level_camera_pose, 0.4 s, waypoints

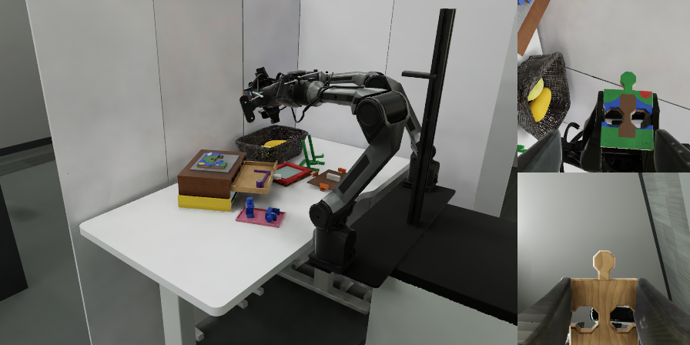R -23 283 1267, -67 8 -73, 29 94 -16, 39. L 1 279 1207, -35 29 89, -33 -93 18, 55. Camera 636, 0 38 92, 100 -1 0
R494571567433508427529594484039 L500570552465529589467407518055

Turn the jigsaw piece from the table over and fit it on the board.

R494571567433508427529594484032 L500566552463526590471406515055
